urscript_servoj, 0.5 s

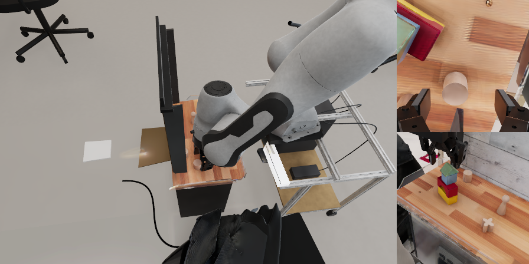R joints -78 -28 119 -158 92 159 79, 328 128 60, 13 5 -99, -20 98 3, 61. Camera 396 537 819, -8 -57 -82, -99 14 1
servoj([-1.3624, -0.4971, 2.0768, -2.7580, 1.6016, 2.7669, 1.3810])
rq_move(72)

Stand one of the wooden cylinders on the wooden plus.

servoj([-1.3397, -0.5357, 2.0639, -2.7601, 1.6050, 2.7548, 1.3808])
